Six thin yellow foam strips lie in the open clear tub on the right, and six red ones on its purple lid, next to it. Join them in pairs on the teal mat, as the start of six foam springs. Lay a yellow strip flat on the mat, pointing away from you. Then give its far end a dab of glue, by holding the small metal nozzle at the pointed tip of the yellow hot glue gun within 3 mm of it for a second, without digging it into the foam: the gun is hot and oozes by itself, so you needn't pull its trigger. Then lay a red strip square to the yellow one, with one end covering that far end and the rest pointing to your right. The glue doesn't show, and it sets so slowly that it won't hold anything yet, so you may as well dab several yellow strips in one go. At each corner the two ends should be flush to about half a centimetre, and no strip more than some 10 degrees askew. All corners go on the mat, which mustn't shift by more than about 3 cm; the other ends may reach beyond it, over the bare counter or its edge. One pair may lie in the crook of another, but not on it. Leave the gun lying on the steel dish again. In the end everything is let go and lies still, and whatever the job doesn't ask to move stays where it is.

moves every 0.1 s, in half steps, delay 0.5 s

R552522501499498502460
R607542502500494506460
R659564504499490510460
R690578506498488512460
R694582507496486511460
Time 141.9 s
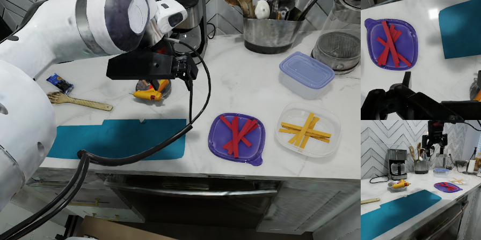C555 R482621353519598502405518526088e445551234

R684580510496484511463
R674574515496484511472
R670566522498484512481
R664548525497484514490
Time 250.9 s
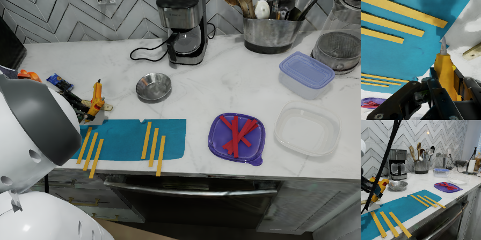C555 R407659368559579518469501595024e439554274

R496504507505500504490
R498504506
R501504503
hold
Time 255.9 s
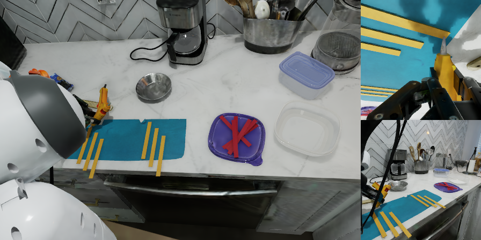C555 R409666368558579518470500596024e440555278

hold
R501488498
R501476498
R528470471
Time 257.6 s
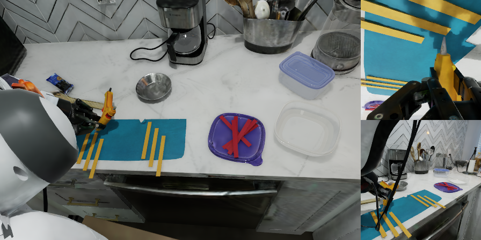C555 R416664362560578517470502595024e441552269

hold
hold
hold
hold
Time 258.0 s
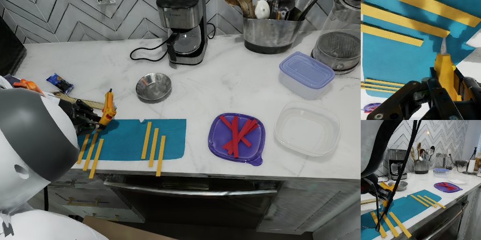C555 R415665362559579517470502595024e441552269

hold
hold
hold
hold
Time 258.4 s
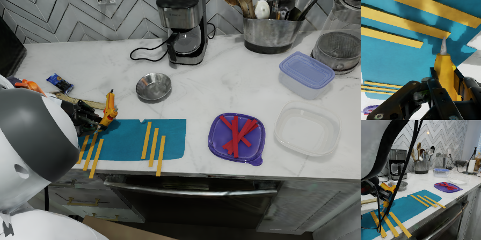C555 R416667362558579518471500596024e441552269

hold
hold
hold
hold
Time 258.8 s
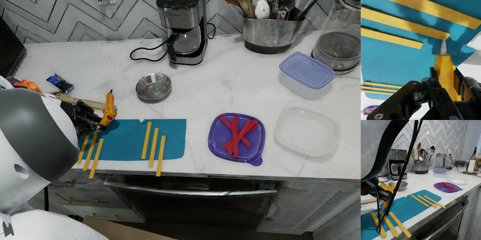C555 R416667362558579518470500596024e441552269

hold
hold
hold
hold
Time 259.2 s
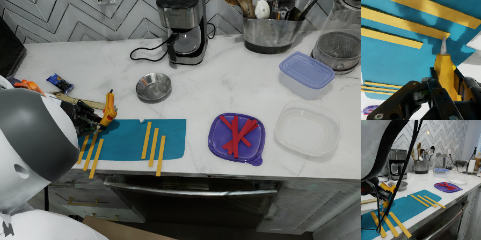C555 R416667362558579518470500596024e441552269

hold
R500486500
R500474500
R528466471
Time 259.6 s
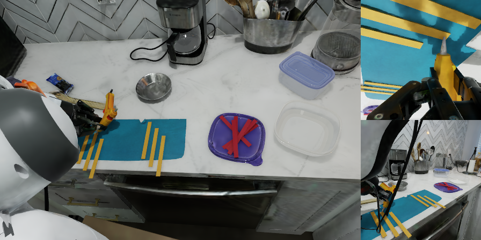C555 R416667362558579518470500596024e441552269

R557462443
R561476436
R556492440
R528510467
R506522489
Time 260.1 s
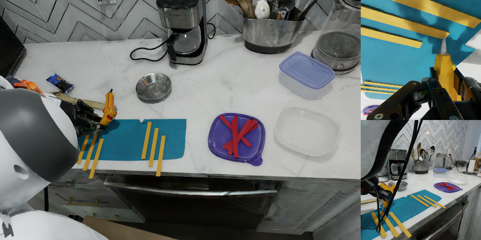C555 R416666362558579518470500596024e441552268

R496524499
R494522504
R497518503
R497514503
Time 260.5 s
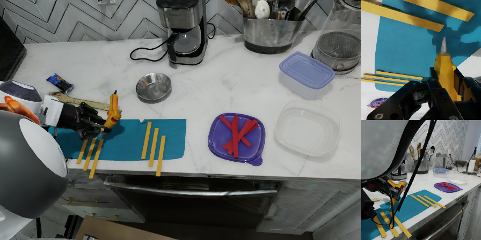C555 R422663356560578518471500596024e441551260

R497510503
R497508503
R497508503
R499508504
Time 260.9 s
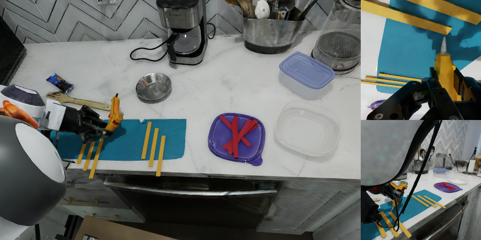C555 R422665355560578518470500595024e441550258

R499506502
R501504503
hold
hold
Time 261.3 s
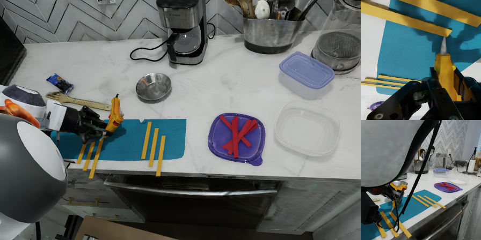C555 R422666355559578518470500595024e441551259

hold
hold
hold
hold
